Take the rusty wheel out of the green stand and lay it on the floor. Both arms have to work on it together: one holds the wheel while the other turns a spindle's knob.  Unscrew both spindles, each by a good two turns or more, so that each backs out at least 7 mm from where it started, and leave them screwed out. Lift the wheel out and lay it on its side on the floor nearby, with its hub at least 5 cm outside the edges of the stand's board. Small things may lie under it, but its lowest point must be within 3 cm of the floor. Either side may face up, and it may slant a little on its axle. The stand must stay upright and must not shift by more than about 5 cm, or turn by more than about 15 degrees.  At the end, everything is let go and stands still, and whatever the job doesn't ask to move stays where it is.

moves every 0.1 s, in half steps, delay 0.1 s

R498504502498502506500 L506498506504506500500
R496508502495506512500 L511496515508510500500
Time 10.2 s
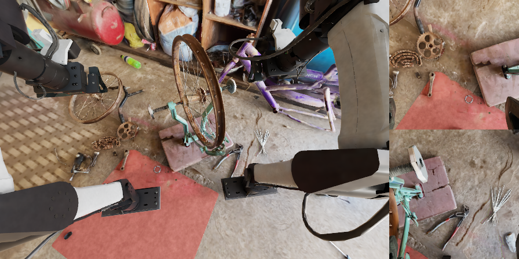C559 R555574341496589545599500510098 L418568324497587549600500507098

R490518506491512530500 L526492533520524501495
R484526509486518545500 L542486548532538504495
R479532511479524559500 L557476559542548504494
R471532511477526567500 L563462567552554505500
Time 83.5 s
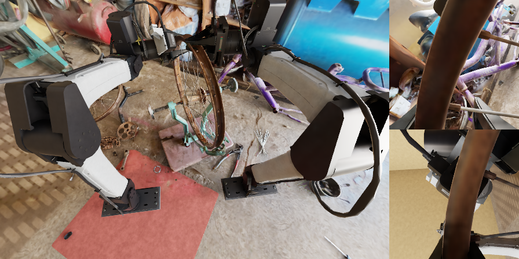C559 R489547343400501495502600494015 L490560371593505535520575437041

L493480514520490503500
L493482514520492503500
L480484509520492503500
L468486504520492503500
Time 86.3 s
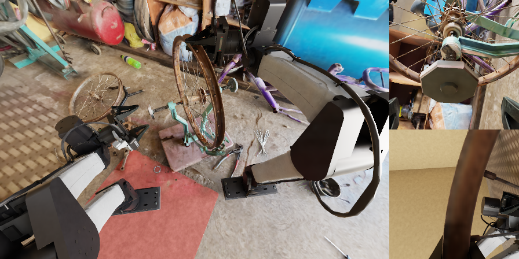C559 R489547343400501495502600494015 L451596319581505559508598480091

L496504500
L496502502
hold
hold
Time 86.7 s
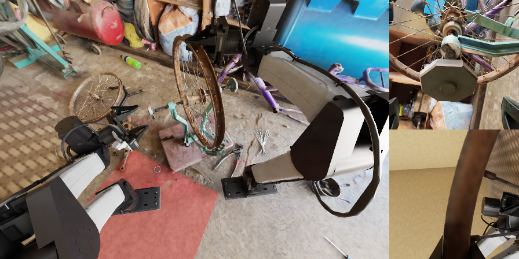C559 R489547343400501495502600494015 L450597319580505559508598481091

hold
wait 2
L512500509502510500496
L525500517502518502500
L535498524504524502490
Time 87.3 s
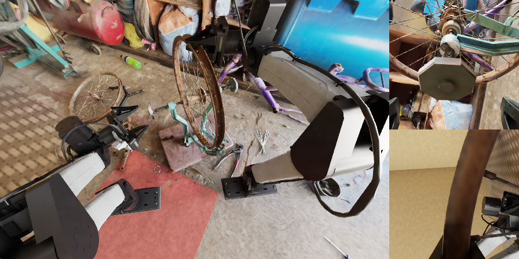C559 R489547343400501495502600494015 L451599320582505557509597478088

L537488526510526506493
L531488524512522507500
L525488517510518504500
L523492513506516502495
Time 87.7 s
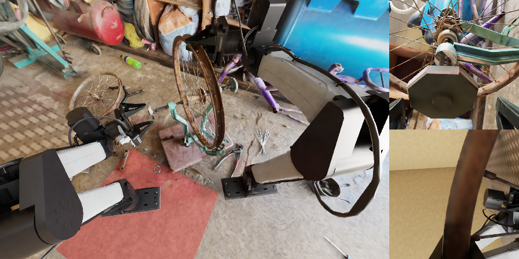C559 R489547343400501495502600494015 L456598324588505548505598481081

L521492511506514502495
L519490513506514504500
L519490513506514504500
L519494511504514502500
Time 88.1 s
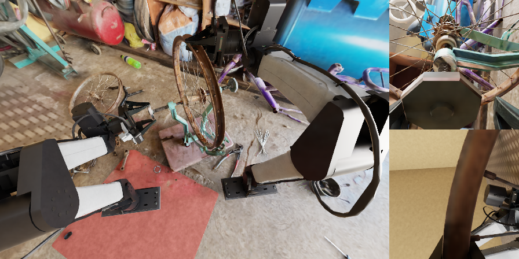C559 R489547343400501495502600494015 L458597326590505543502599484077

L516502505500510500493
L512502501498508500493
L510496500500504500478
L508494500500504500481
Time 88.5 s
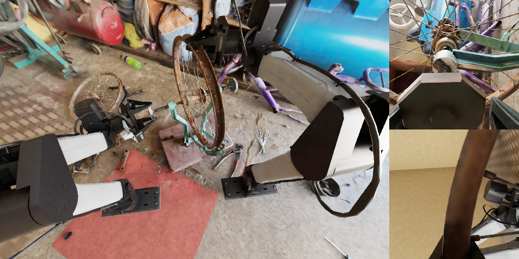C559 R489547343400501495502600494015 L459597327592505540501599486063

L508502498455502480489
L510504496410500462492
L508504498374500446492
L508502498355498437492
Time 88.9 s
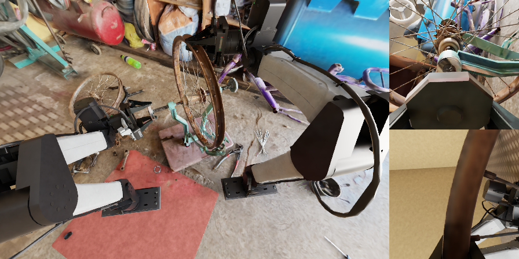C559 R489547343400501494502600495015 L459597327592505539512591460060

L508500498347498434490
L508498500343498432490
L508496502343496432490
L508494504341496432490
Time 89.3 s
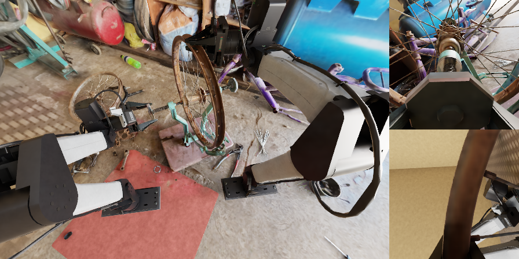C559 R489547343400501494502600495015 L459598326593503537534533412060

L506494506343494434490
L506494508345494434490
L504492510345494436490
L503492512345492436490
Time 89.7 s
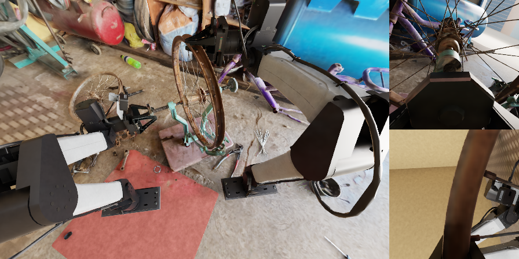C559 R489547343400501494502600495015 L459598325594500535531454417060

L503494516343492438490
L501496518343490438490
L501498520341490438490
L501500520339488438490
